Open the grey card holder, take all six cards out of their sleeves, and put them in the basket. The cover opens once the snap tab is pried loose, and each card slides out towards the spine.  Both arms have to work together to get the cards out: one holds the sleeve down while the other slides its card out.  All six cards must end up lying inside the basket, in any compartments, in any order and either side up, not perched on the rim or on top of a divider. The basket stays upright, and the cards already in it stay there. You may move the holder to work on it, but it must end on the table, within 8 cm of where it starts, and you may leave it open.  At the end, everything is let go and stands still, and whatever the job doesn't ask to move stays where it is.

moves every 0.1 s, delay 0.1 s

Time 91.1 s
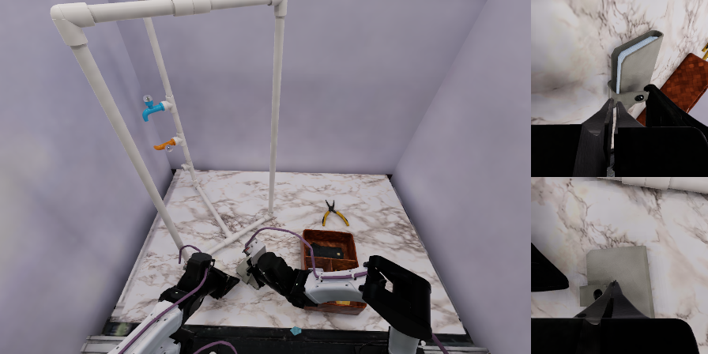C545 R487701337434545560569504573000 L472702327543571556541430558000

hold
hold
hold
hold
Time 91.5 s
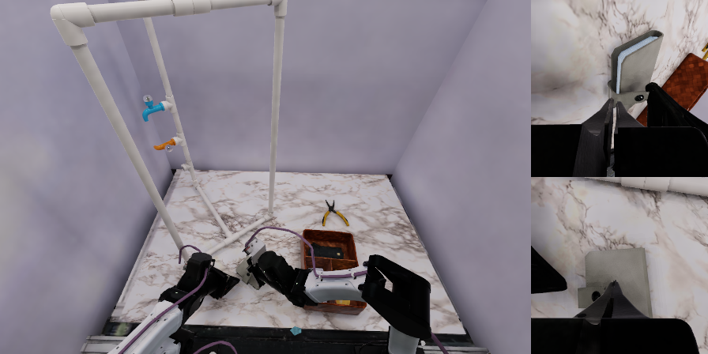C545 R487701338433545559568504573000 L472702327543571556541430558000

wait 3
R498504497
R494506494
R491503490
R489498487
R485491483
R484489482
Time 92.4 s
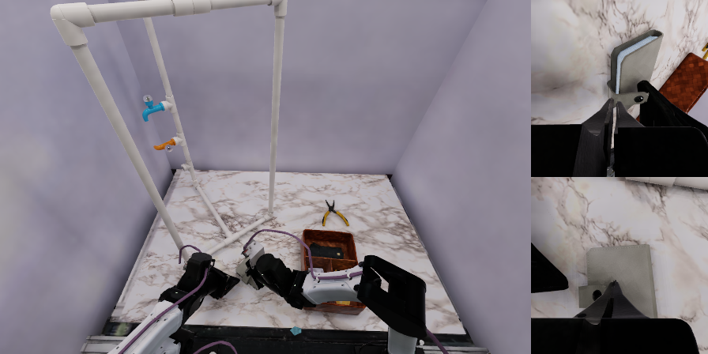C545 R486702336434546559568503574000 L472702327543571556541430558000

R486495481
R489501481498503499500
R495504487498503498500
R499506491498503498500
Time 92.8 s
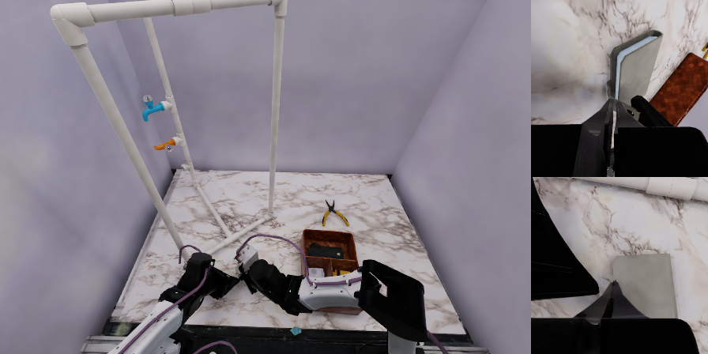C545 R480699332432543559567503575000 L472702327543571556541430558000

R509499497498503498500
R515492501498503498500
R528486495498503498500
R537479490498503499500
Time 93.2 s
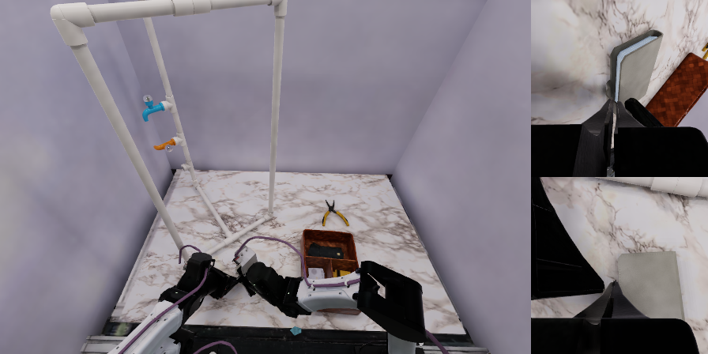C545 R480700331432544559567503574000 L472702327543571556541430558000

R535480489
R533486488
R531498487498502498500
R534509484497502496500
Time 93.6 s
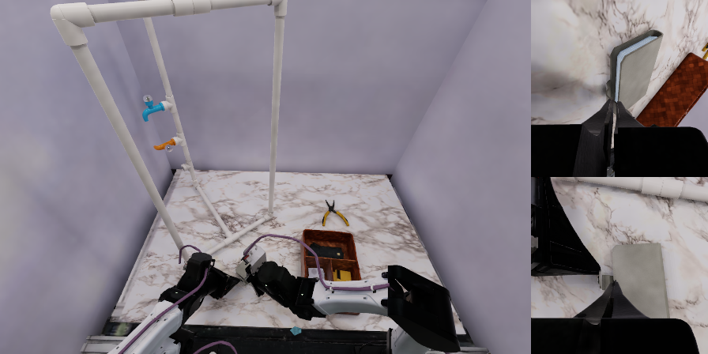C545 R487692328431542559567504574000 L472702327543571556541430558000

R527507488497502497500
R522502490498503499500
R519501490498503499500
R521504489498503499500
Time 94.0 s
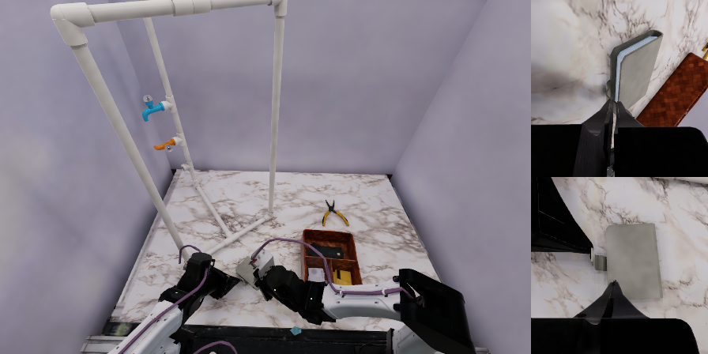C545 R493694326432544559567503574000 L472702327543571556541430558000

R519504488498503499500
R517503488
R515502488
R516502489
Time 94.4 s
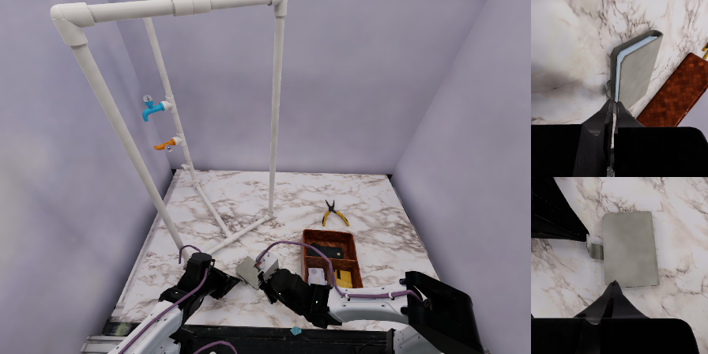C545 R496695324433545559567504574000 L472702327543571556541430558000

R515502490
R513501492
R510501493
R509501494
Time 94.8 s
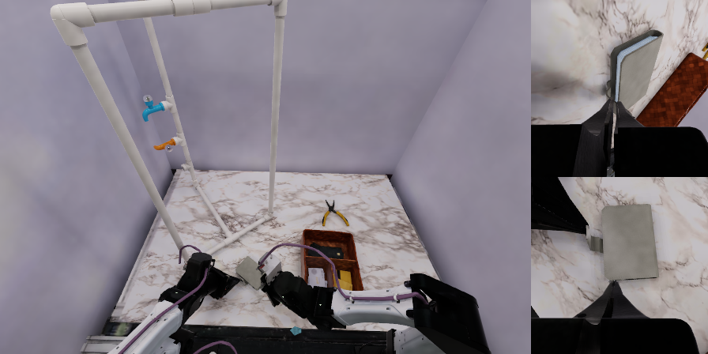C545 R498695322433545559568504574000 L472702327543571556541430558000

R508501494
R508501494
R508501494
R507501495
R505501498
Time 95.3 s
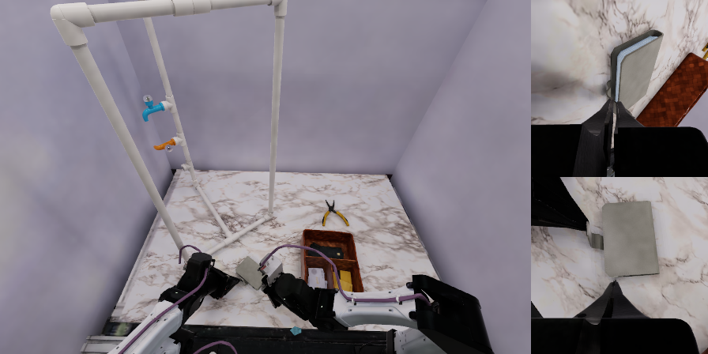C545 R499695321433545560568504573000 L472702327543571555541430558000

R504502499
R503504500
R503504499
R501502499
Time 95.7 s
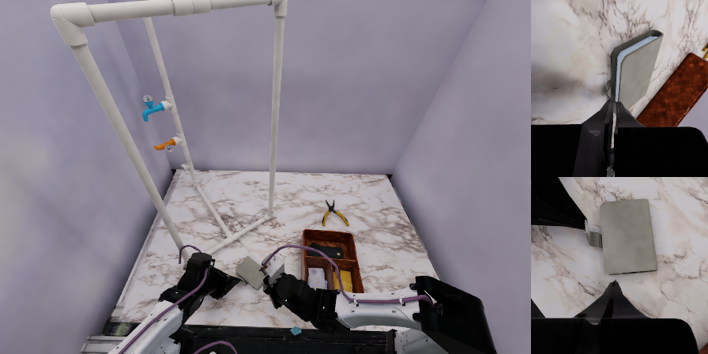C545 R500695321434545560569505572000 L472702327543571555541430558000

hold
hold
hold
hold
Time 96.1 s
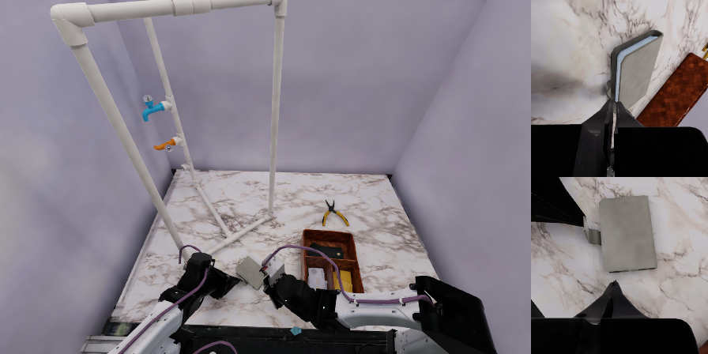C545 R500695321435546560569504572000 L472702327543571555541430558000

L500506504500502500500
L499510506500503500500
L500510508501504500500
L501509508502505500500
L503505508504506500500
L503503509505506499500
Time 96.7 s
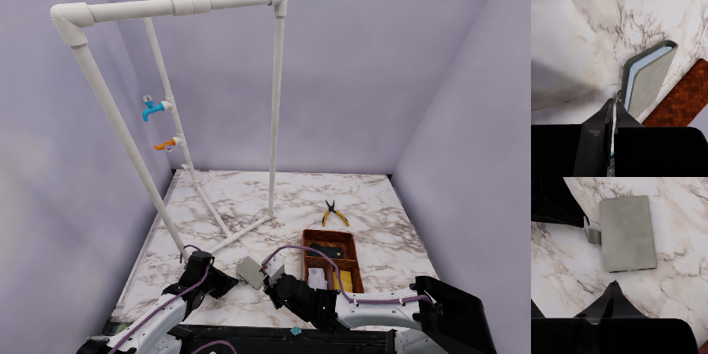C545 R500695321435546560569504572000 L471706328543574552542433561000

L503504508505505499500
L504504508505504499500
L506503508505503499500
L505503507504503499500
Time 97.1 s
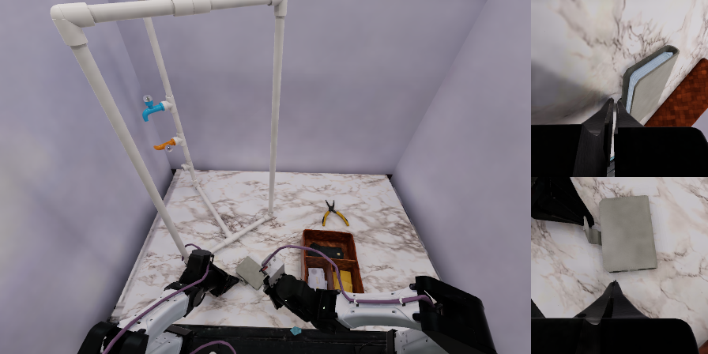C545 R500695321435546560569504572000 L471708330545573551544432559000

L505501505504502499500
L504499503504502499500
L504498502504502500500
L503499501503502500500
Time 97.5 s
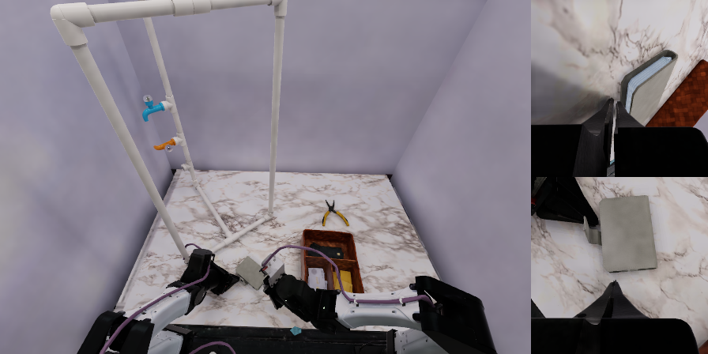C545 R500695321435546560569504572000 L471709332545573552544431558000

L502499500
hold
hold
hold
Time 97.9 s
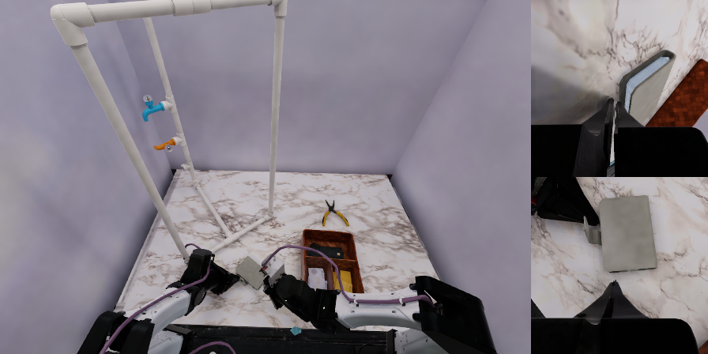C545 R500695321435546560569504572000 L471709332546572553544430557000

hold
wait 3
L503496507
L506492513501501499500
L507492515
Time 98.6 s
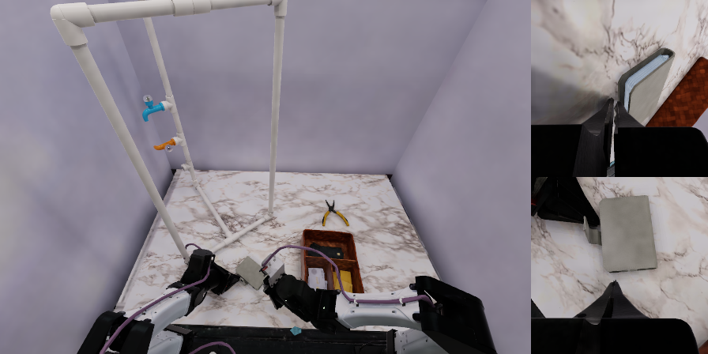C545 R500695321435546560569504572000 L472709332546572552545430556000

L507490518501501499500
L505488514503501499500
L503486509505500499500
L503484507506500498500
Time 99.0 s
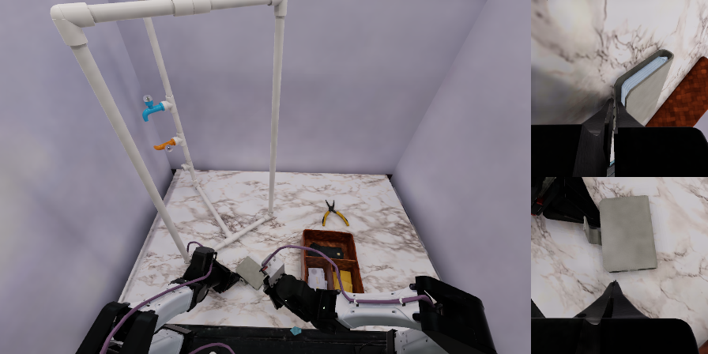C545 R500695321435546560569504572000 L473709333547572551545431556000

L503481508507500498500
L508483512501498500500
L513484515495497501500
L517479522494497501500
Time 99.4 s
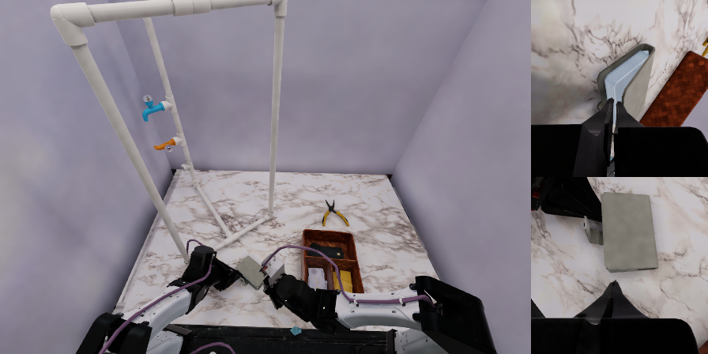C545 R500695321435546560569504572000 L475705334549568554545427551000

L515473531496495501500
L511478530492494505500
L509485526487494509500
L508492523481494514500
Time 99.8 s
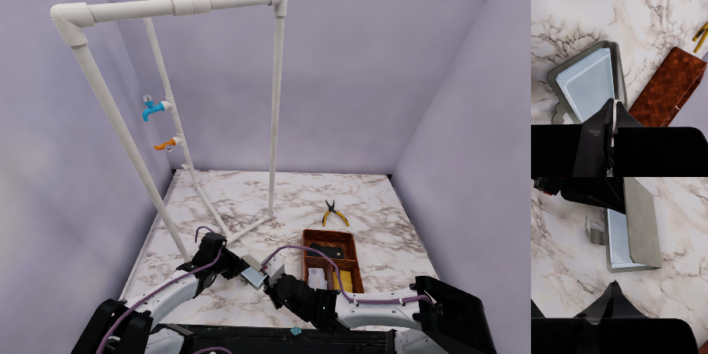C545 R500695321435546560569504572000 L482697341550570551547429552000

L506496520478493516500
L504502517476493518500
L501507513475493519500
L500511510475494520500
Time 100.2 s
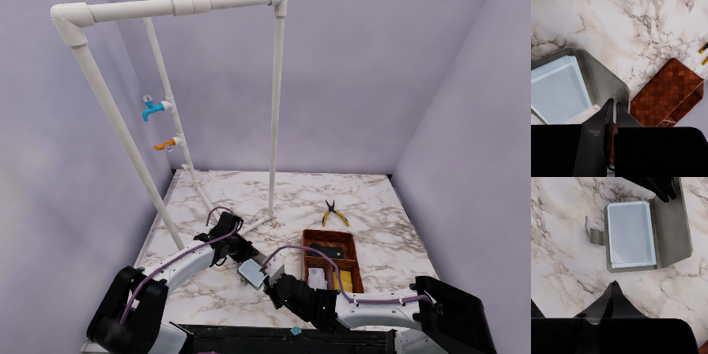C545 R500695321435546560569504572000 L488693349541582539555443562000

L499511508475494521500
R493503503 L490507488476494521500
R487506505 L481502469477495520500
R483508507 L474499456479495518500
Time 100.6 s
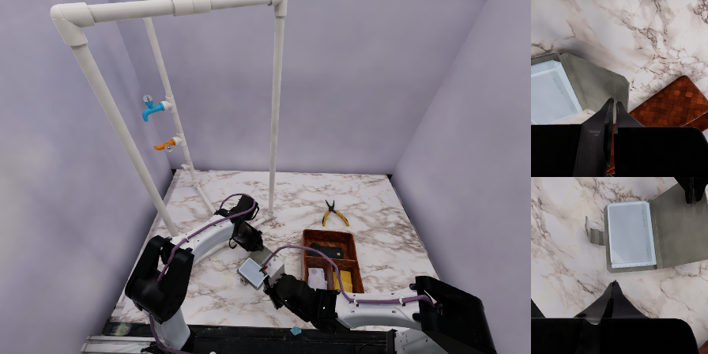C545 R500695321435546560569504572000 L492694353528593523561465570000

R479509509 L473504458482495517500
R479508509 L477504468486495514500
R480505509 L480504476490495512500
R484502508 L483503483492495510500
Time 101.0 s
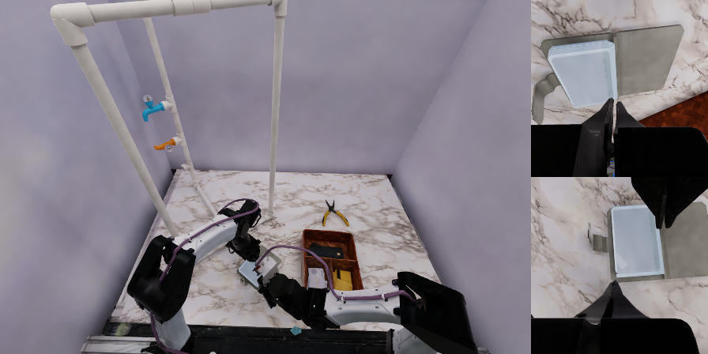C545 R496699322435547560569504572000 L487696342516598508565483575000

R488501507 L483504484493495510500
R490501507 L484506484493496510500
R491501507 L484507484493496510500
R492503508 L483509483492496510500
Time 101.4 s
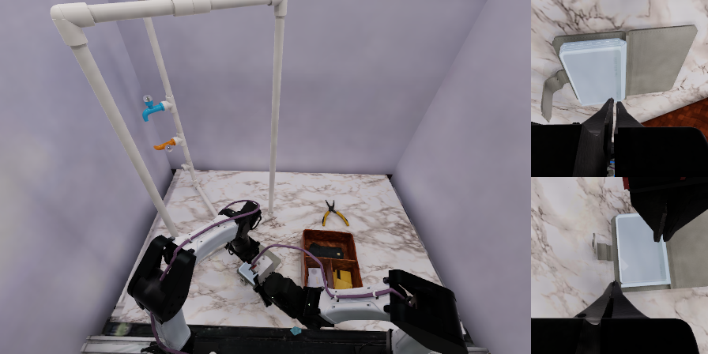C545 R493699323435546560569504572000 L486696341513599506565487575000

R493503508 L482510482492496510500
R493503508 L482511482491496510500
R493502508 L482511482491496510500
R494501508 L484509485493496510500
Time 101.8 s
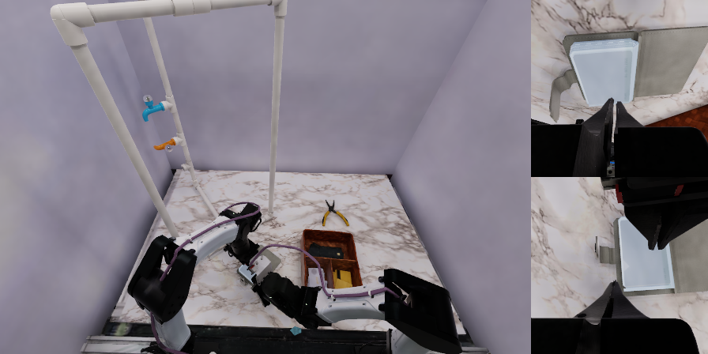C545 R491700324434546559569504573000 L485697339511599503565490576000

R495501507 L485508487493496509500
R496501507 L486507488494496509500
R497501507 L486507489494496509500
R497501507 L486507489494496508500
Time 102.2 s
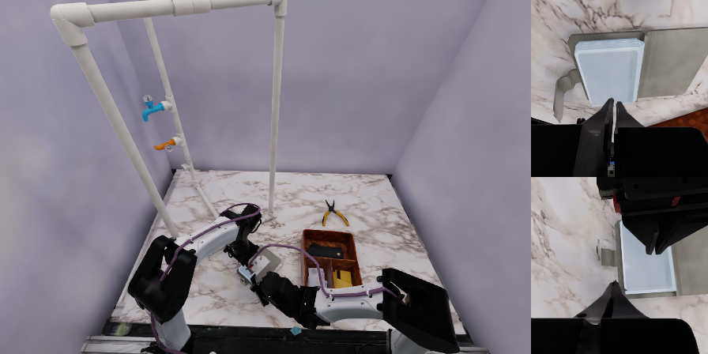C545 R491700324434546559568505573000 L485698338510599502565491576000

R497501507 L486507489494496508500
R498501506 L487506490494497507500
R500500504 L490504492495498506500
R500500502 L493502495497499504500
